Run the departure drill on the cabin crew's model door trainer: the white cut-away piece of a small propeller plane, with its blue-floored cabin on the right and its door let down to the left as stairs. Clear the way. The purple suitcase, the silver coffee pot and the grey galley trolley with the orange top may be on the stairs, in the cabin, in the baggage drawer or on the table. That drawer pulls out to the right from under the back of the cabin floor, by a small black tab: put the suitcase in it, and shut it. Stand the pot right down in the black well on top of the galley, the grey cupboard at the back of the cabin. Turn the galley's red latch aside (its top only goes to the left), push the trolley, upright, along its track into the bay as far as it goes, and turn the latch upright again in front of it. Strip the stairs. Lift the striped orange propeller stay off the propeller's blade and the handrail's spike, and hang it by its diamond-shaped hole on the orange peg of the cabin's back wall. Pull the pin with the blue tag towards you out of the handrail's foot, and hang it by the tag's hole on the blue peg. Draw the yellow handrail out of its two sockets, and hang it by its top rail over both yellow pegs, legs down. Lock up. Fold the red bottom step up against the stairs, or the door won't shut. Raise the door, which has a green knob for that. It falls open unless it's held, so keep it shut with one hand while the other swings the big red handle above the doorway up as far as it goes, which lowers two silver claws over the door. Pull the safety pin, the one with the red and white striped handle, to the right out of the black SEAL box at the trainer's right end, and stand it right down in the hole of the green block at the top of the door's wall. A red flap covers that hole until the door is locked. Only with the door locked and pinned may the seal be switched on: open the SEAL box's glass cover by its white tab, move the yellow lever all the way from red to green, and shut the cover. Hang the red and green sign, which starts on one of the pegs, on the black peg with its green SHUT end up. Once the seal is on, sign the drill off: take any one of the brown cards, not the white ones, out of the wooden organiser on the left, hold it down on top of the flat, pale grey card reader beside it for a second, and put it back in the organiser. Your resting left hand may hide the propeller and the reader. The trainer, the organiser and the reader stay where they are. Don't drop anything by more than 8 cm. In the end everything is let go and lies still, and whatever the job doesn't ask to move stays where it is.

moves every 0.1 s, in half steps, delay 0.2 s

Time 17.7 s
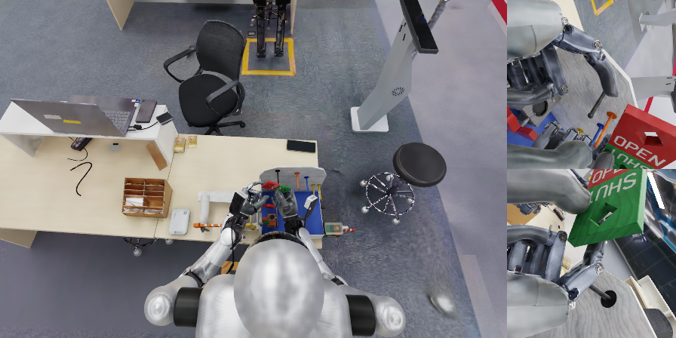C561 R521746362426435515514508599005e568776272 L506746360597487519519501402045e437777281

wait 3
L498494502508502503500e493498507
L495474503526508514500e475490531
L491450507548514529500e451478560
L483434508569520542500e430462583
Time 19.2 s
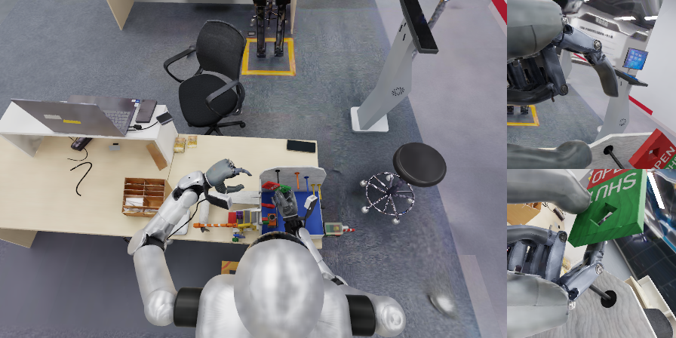C561 R521746362426435515514508599005e568776272 L483724363574567507442568455045e400745311

L444476512513496526500e468452500
L477490507505498511500e488480500
L495498503
hold
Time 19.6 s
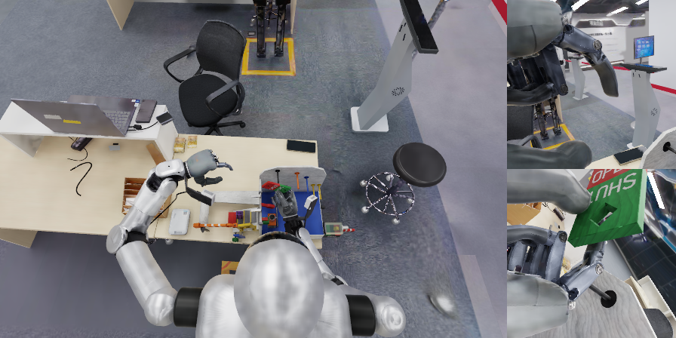C561 R521746362426435515514508599005e568776272 L471719366559579516430560461045e392733312

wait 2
L501510504502498502500e500502500
L507532509503496508500e502504500
L512562516506494515500e506510501
L517590521509494521500e510514501
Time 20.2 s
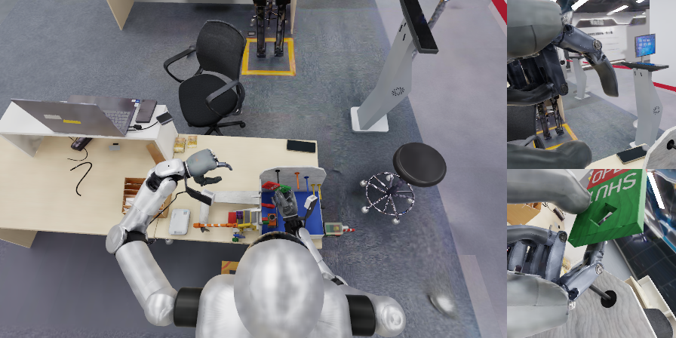C561 R521746362426435515514508599005e568776272 L471722367556581518429558461045e392734312

L522614519512496528500e514518502
L522632513515498534500e516520502
L522644505519502537500e516522500
L519648493521508539500e516524500
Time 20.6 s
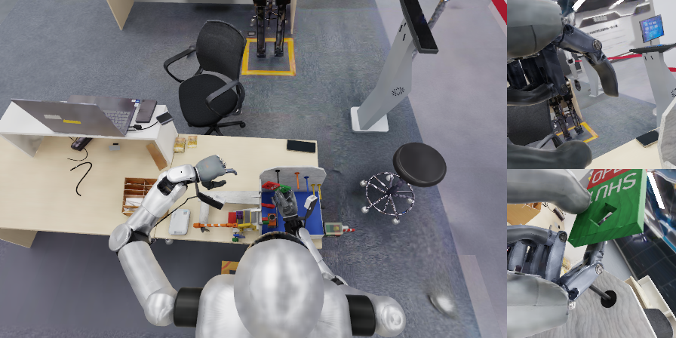C561 R521746362426435515514508599005e568776272 L474744371538588528420547463045e394737313

L517648480523514540500e516526498
L514642470525520538500e517526496
L512634459523524536500e517524496
L510620455520526531500e515522496
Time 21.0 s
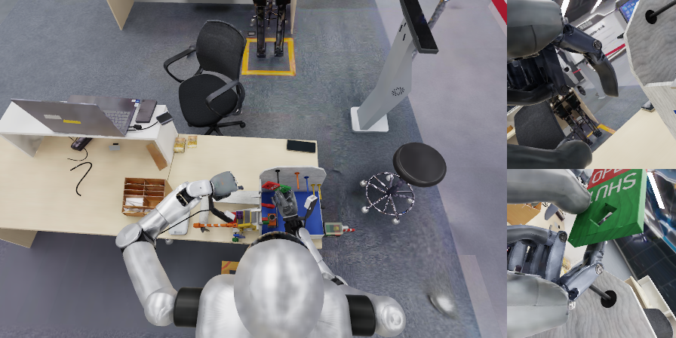C561 R521746362426435515514508599005e568776272 L477777367513589544405524481045e397742312

L509602453518526527500e512518498
L506582456515524522500e510516497
L503560464510520516500e508512497
L503534476505514509500e504508499
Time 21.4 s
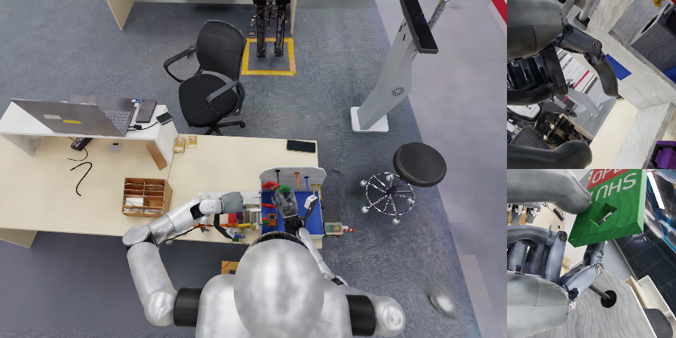C561 R521746362426435515514508599005e568776272 L478795360506584554400508498045e399745312

L502514488502506502500e502504498
L503504496
hold
hold
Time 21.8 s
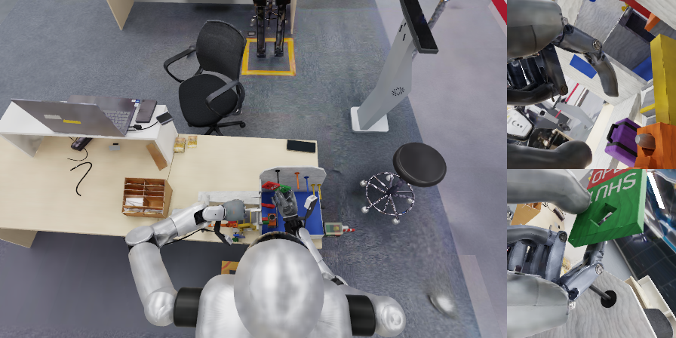C561 R521746362426435515514508599005e568776272 L479799357506583555400505504045e400746311

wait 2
R498496498503498496498e506500503
R495488493510494485498e515502506
R490478486518488470498e529502510
R485474480524482455498e542502514
R486480474528482441498e556500518
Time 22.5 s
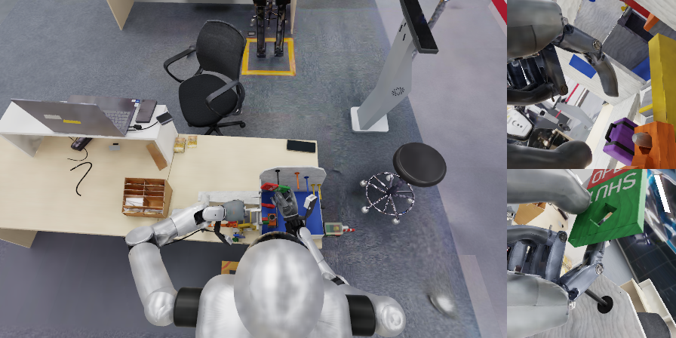C561 R518743359416446504507497600005e573776273 L479799357506583555400505504045e400746311

R490494472532484430498e564498521
R495512475531488420498e570494522
R508530483530496413498e574490522
R525542493529504409498e576486521
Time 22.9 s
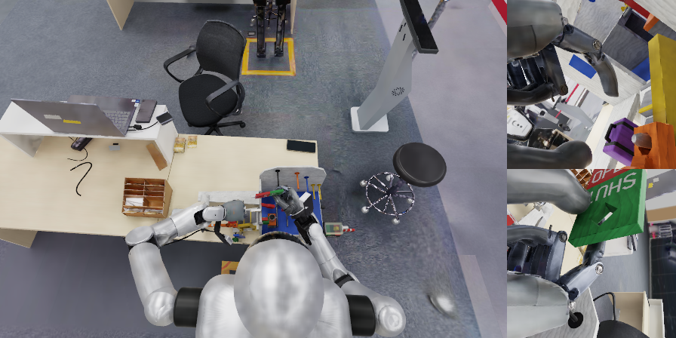C561 R515743354401497488489477597005e584775277 L479799357506583555400505504045e400746311

R546548506527512411498e574482520
R562542519526518417498e568480518
R573536526523520424498e561480515
R573524528519522438498e549480511
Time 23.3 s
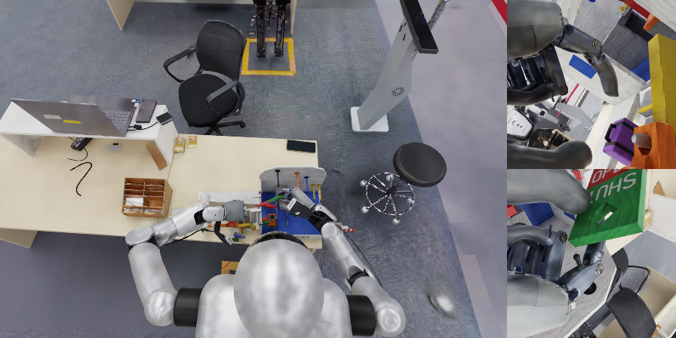C561 R524753355418557501480470593005e597773280 L479799357506583555400505504045e400746311

R561512523516520456498e537484507
R538504513510512475498e524490503
R517502506503504490498e510496501
R504500503
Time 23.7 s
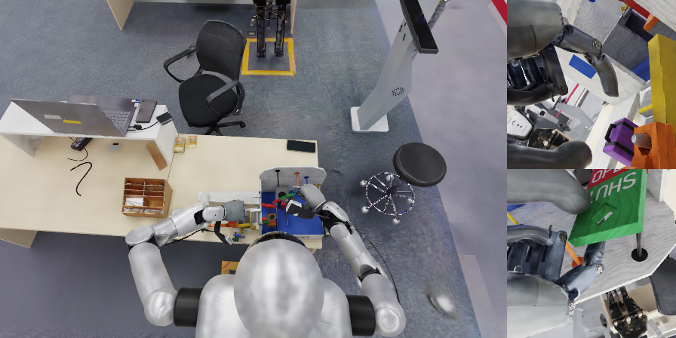C561 R533756359437576515482467593005e603770282 L479799357506583555400505504045e400746311

hold
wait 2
R498502502501500496498e496502501
R491506507501502492498e479504505
R482510516502506486498e456510508
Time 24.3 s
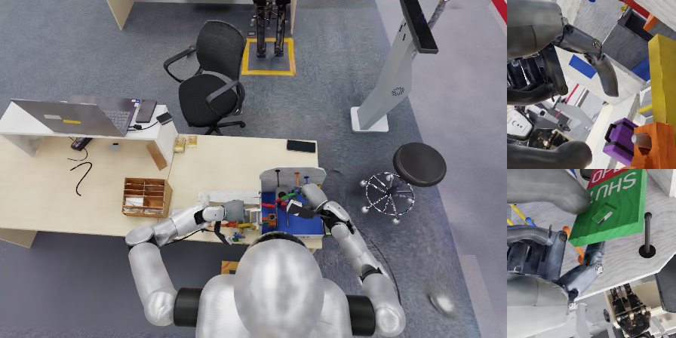C561 R534756359439577515481467592005e602770282 L479799357506583555400505504045e400746311

R473514520501510480498e436512511
R468514524497512477498e419510513
R468512526495514475498e409508514
R468510524493516475498e403502513
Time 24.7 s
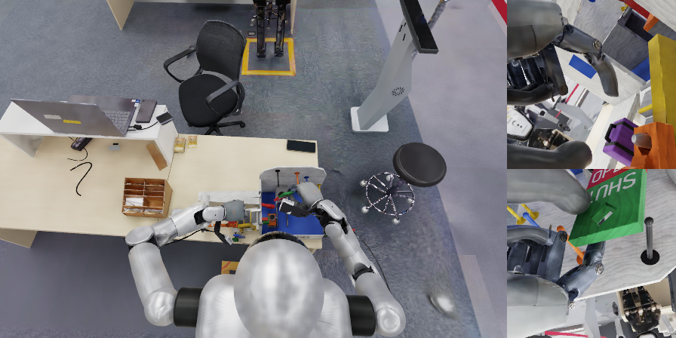C561 R531760363453586519482469594005e592772284 L479799357506583555400505504045e400746311

R471508518491516477498e404496509
R476506511489516478498e410492506
R481504505488514482498e421488503
R484500502490512486498e439488502
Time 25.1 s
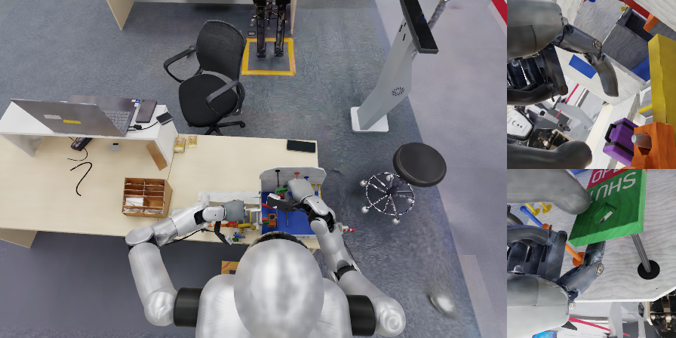C561 R527763368475595518489478597005e576772286 L479799357506583555400505504045e400746311

R488500500493508493498e462492501
R492498501e484496500
hold
hold
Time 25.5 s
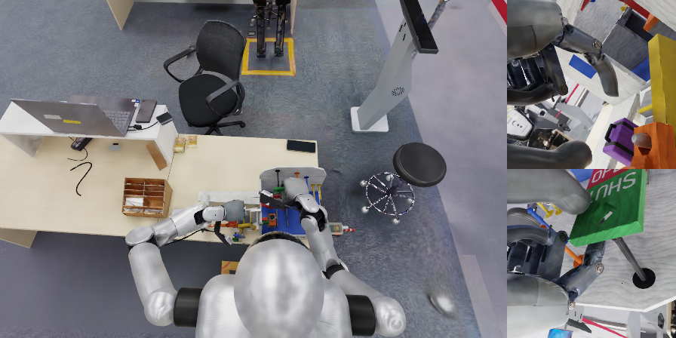C561 R526764368482597515494484598005e567770286 L479799357506583555400505504045e400746311

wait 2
R500498502
R501496506502500502498
R501496508
R501498506
R501500508502502500498e488498498
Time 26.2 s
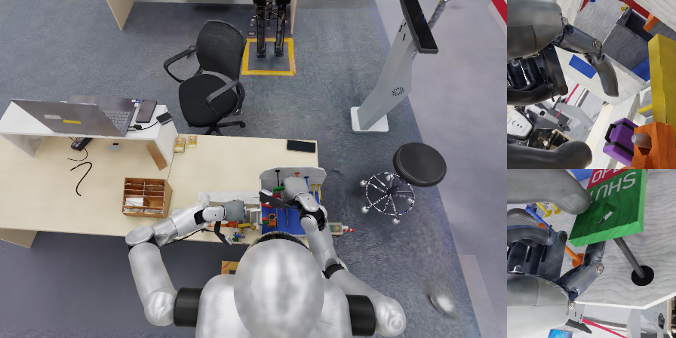C561 R525763369481597516494483598005e566770287 L479799357506583555400505504045e400746311

R501500510e488498498
R495500505
R497500506
R499498510
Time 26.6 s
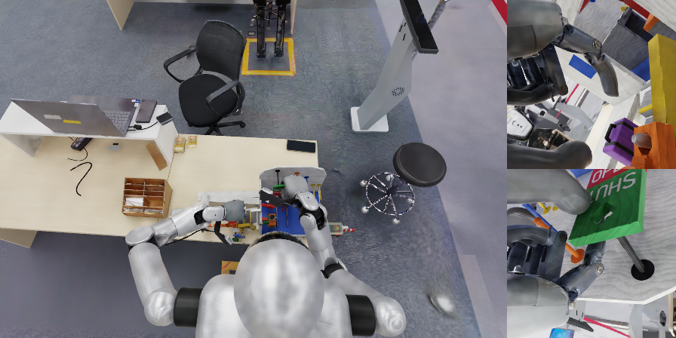C561 R526763371481597516495482598005e565769287 L479799357506583555400505504045e400746311

R501500510
R501500508
R501500508
R501500510
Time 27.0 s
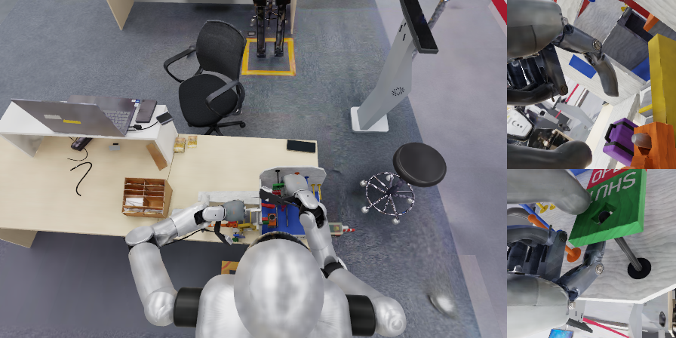C561 R525763372481597516495482598005e565769288 L479799357506583555400505504045e400746311

R500498512
R501498508
R501502508
R501506506
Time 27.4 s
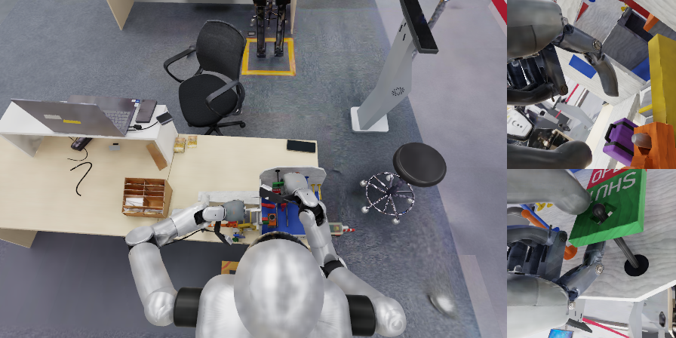C561 R525763374481597516495482598005e565768289 L479799357506583555400505504045e400746311

R503506506
R501504504
hold
hold
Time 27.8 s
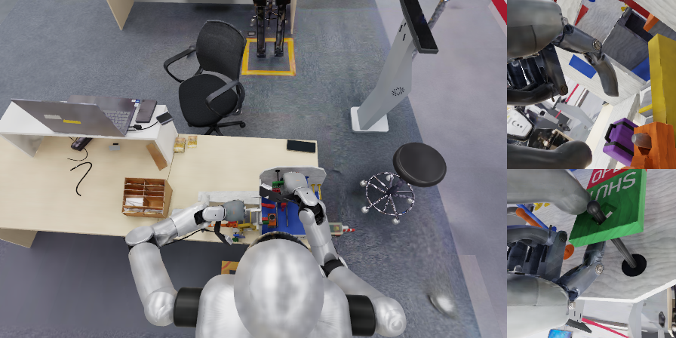C561 R525764375481597516495482598005e566768290 L479799357506583555400505504045e400746311

hold
R502500500500500500525
R502500500500500500525
R502500500500500500516
hold
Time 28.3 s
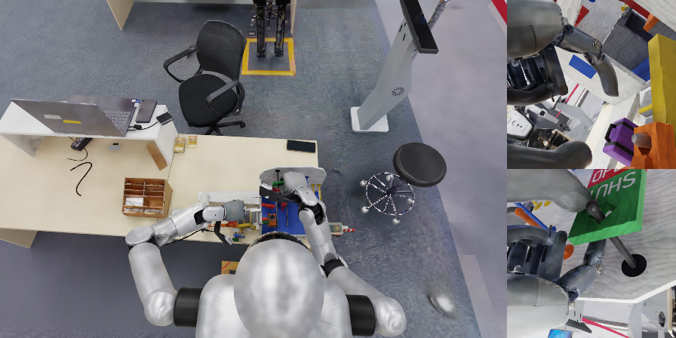C561 R525764375481597516495482598020e566768290 L479799357506583555400505504045e400746311

hold
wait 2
R519486497
R537474493
R540466489506500503518
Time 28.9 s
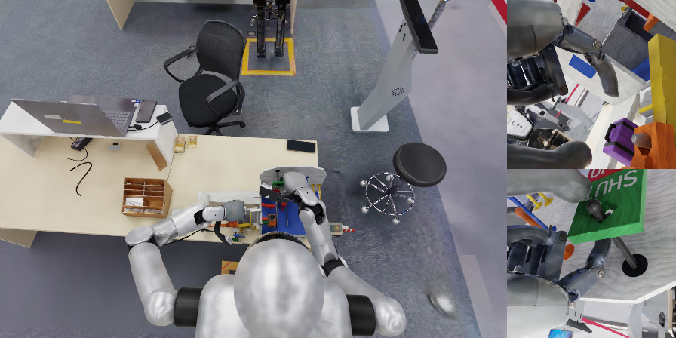C561 R527764375481597516495483598022e567768290 L479799357506583555400505504045e400746311

R534468485508502503518
R523478481507502505527
R515484480507502507520
R509486481505502507527
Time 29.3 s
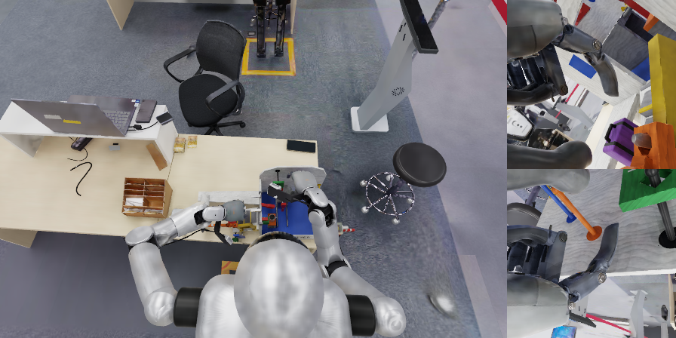C561 R534756372479596521496478597045e569769289 L479799357506583555400505504045e400746311

R509486481507502507519
R504494488504500503511
R501504494500500500505
hold
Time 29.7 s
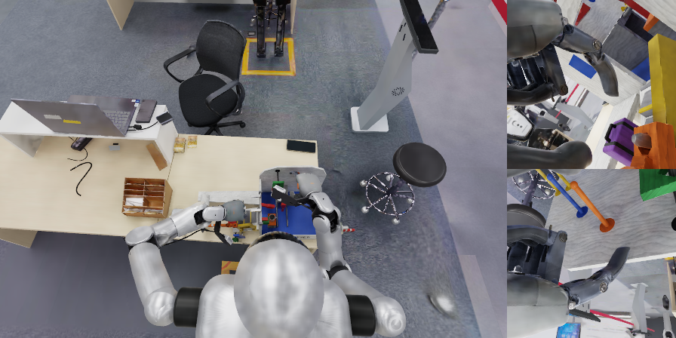C561 R535753369475594525498473596068e569771286 L479799357506583555400505504045e400746311

hold
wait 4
R499510494499500504500e503506490
R498534473497500510500e511520463
R498564443492498517500e524534427
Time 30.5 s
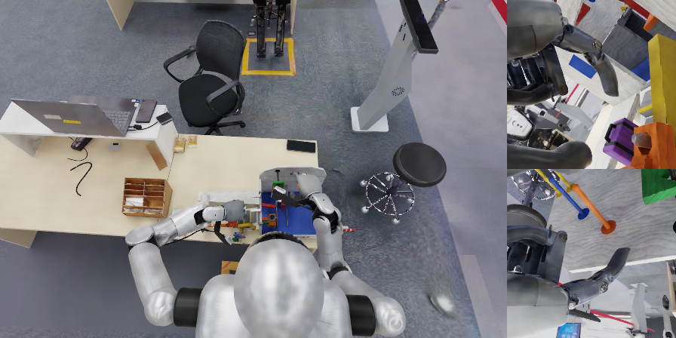C561 R535754369474593525498473596068e571772283 L479799357506583555400505504045e400746311

R496588413486498524500e535540394
R497598393482500528500e542536371
R497594378475502531500e544524363
R497580380474504529500e541510368
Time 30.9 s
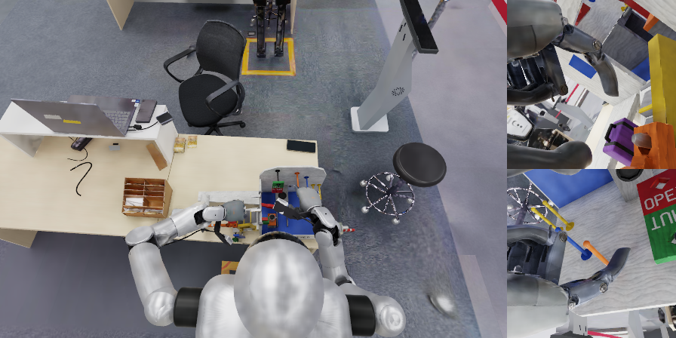C561 R533767354458589519501479598068e575777267 L479799357506583555400505504045e400746311

R498560399479504523500e533500392
R502538432486502514500e522496428
R502518468493500505500e510496469
R501504492
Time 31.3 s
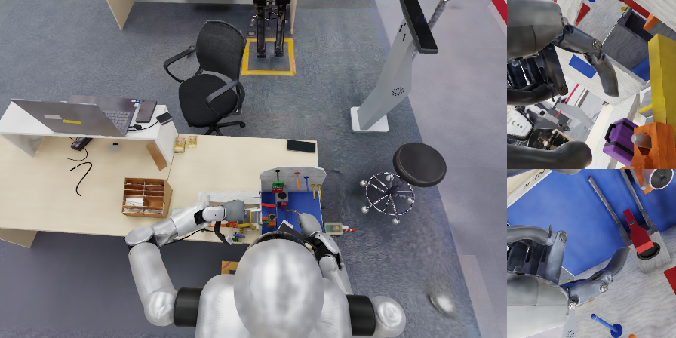C561 R533779335443582508506494600068e582779247 L479799357506583555400505504045e400746311

hold
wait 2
R495504505e499500506
R480514515500498502500e498502516
R464530527499496504500e496504530
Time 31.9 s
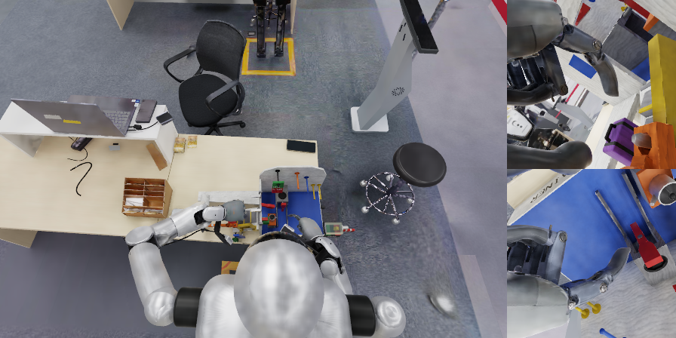C561 R533779334442581508506494600068e582779246 L479799357506583555400505504045e400746311

R452540538501496506500e494504542
R449548543503496505500e493502550
R451550544504494503500e495500552
R458546539504496499500e495500550
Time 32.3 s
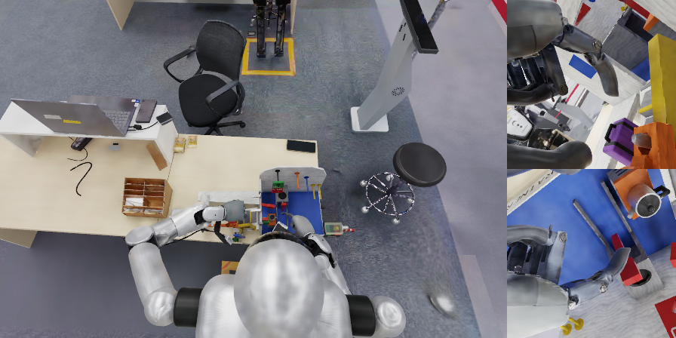C561 R524788340439579507503494600068e582780252 L479799357506583555400505504046e400746311

R470534530504498499500e494498540
R483520520504498499500e496498526
R492508511e498500512
R497500506
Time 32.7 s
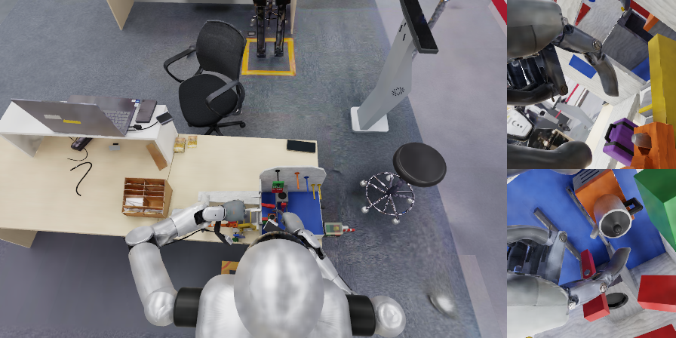C561 R517796346440579507501492600068e581779259 L479799357506583555400505504046e400746311

hold
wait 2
R498506502
R500514502
R502516502
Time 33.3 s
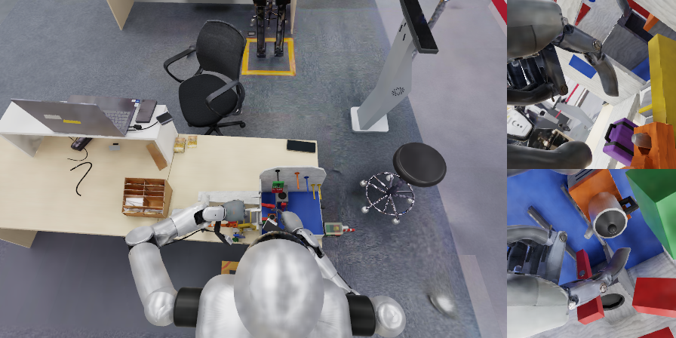C561 R517796346440579507501491600068e581779260 L479799357506583555400505504046e400746311

R502516502
R502514502500498500500
R502510502
R504510503
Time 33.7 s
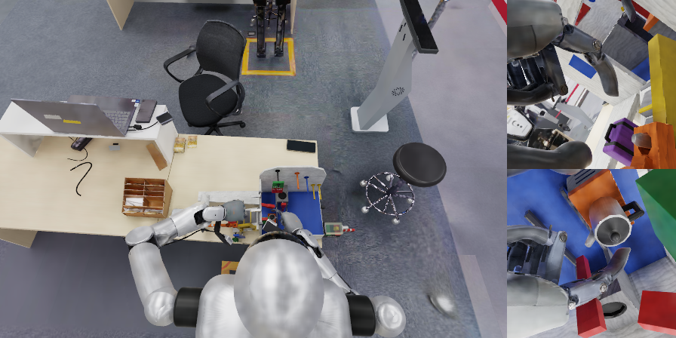C561 R517799347439579507500491600068e581779260 L479799357506583555400505504046e400746311

R504510503
R504512503
R502510502
R502510502
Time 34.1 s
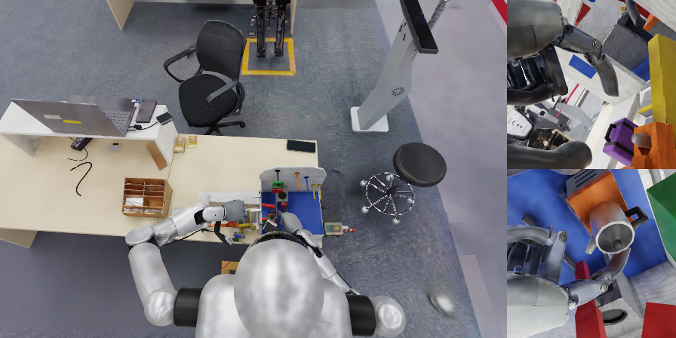C561 R517801347439579507500491600068e581779261 L479799357506583555400505504046e400746311

R502510502
R504510503
R502508502
R502508502
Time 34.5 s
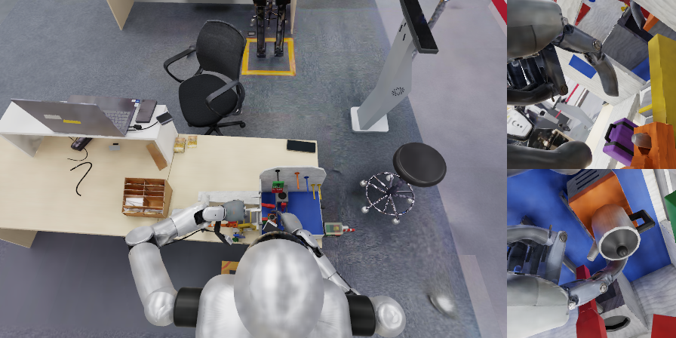C561 R517803347439579507500492600068e581779261 L479799357506583555400505504046e400746311

R501504504500498500489
R501498506500498500489
R501498504500500500475
R502500502500502500481
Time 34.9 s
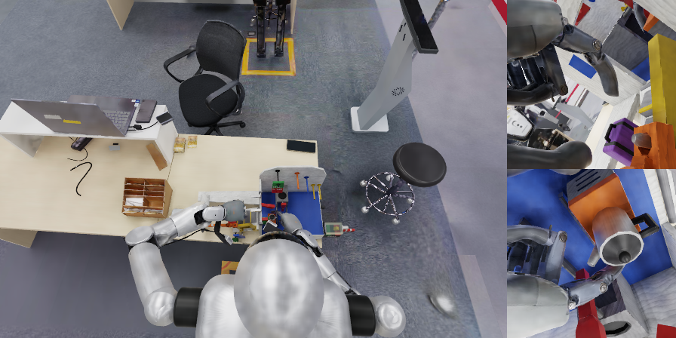C561 R517804348439579506499491600058e581779261 L479799357506583555400505504046e400746311

R500500500500500500470
R500500500500500500470
R500500502500500500460
R500500502500500500460
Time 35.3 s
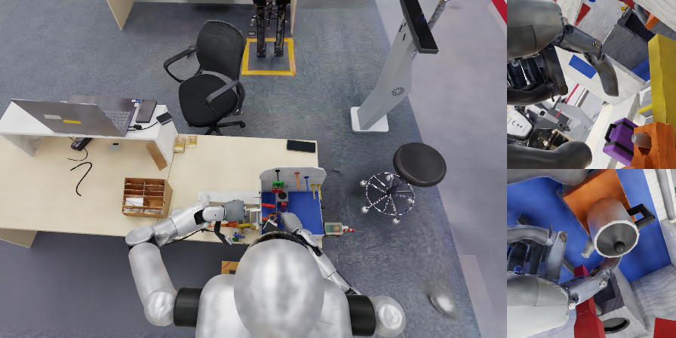C561 R518803348439579506499491600053e581779262 L479799357506583555400505504046e400746311

R500500502500500500460
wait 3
R502492498
R503486494
R503480492
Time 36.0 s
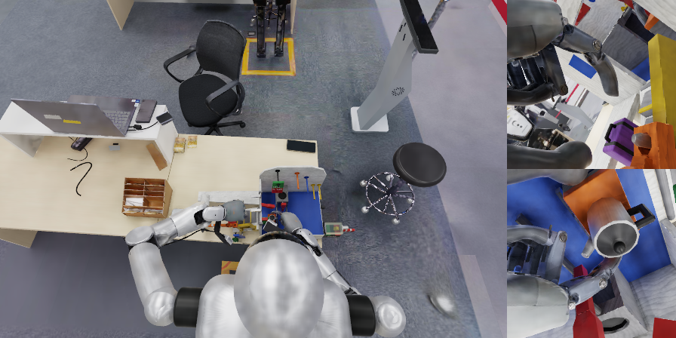C561 R518803348439579506499492600053e581779262 L479799357506583555400505504046e400746311

R503482492
R513488494
R521494495
R523500495
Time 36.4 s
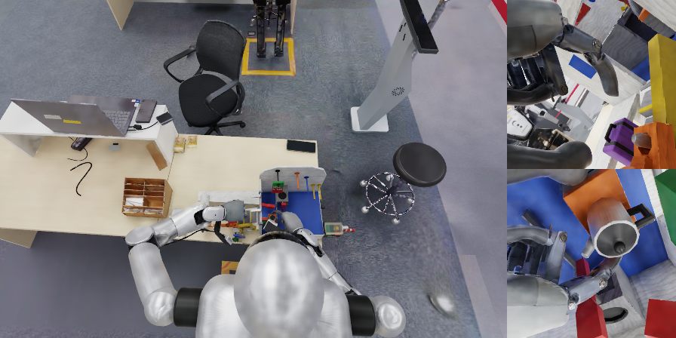C561 R518800347439579506499491600053e582779261 L479799357506583555400505504046e400746311

R519500497502500498490
R517500496
R517500496
R514498498
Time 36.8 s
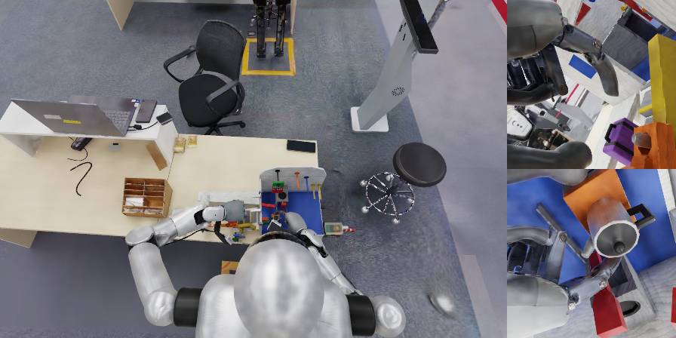C561 R523800347440580507499491600053e585779260 L479799357506583555400505504046e400746311

R512498498
R512498498
R511500495502498500490
R508500497
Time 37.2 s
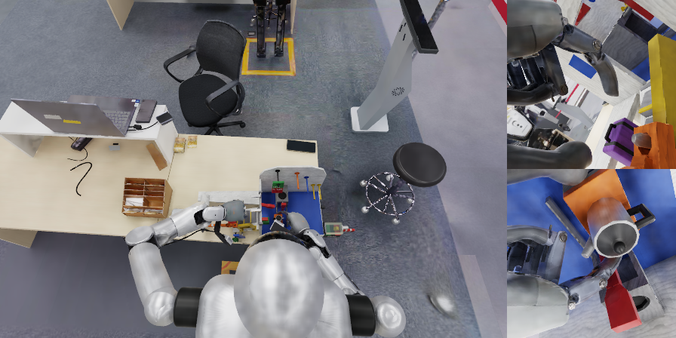C561 R525800346440580507499491600053e587779259 L479799357506583555400505504046e400746311

R508500497
R510498497
R510498497
R510498497
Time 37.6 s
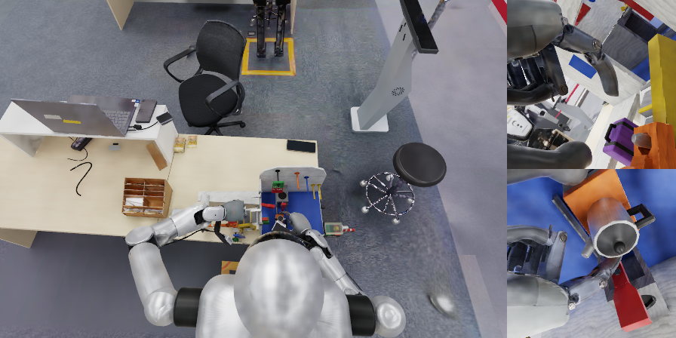C561 R527800346440580507499490599053e588779259 L479799357506583555400505504046e400746311

R510498497
R510498497
R508498497502500498490
R508498497
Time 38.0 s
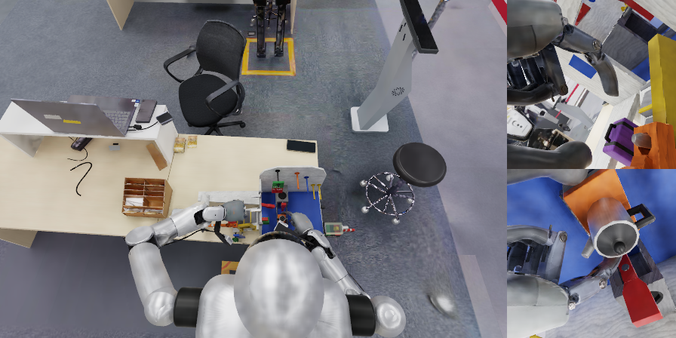C561 R529800346440580507499490599053e590779258 L479799357506583555400505504046e400746311

R506498497
R504498499
hold
hold
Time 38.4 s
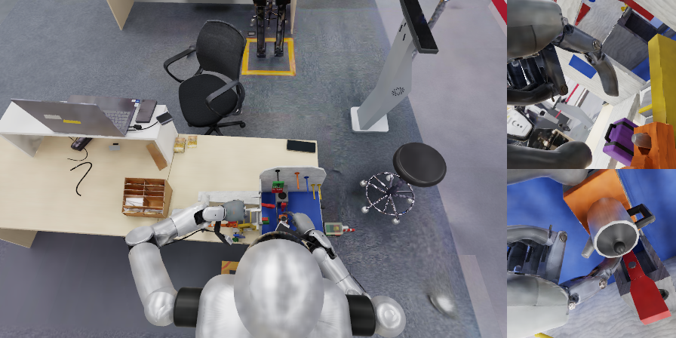C561 R530800346441580508499489599053e591779258 L479799357506583555400505504046e400746311

hold
R500502498500498502490
R500506498
R500512498496500501490
R500510500
R500508500
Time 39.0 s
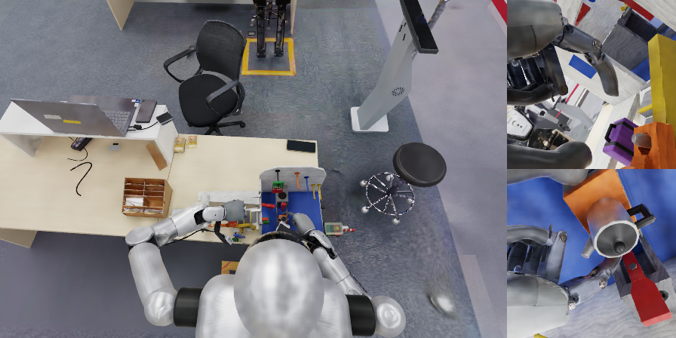C561 R530801345440579507498490599053e591779258 L479799357506583555400505504046e400746311

R498508500
R498508500
R498508500
R498508500
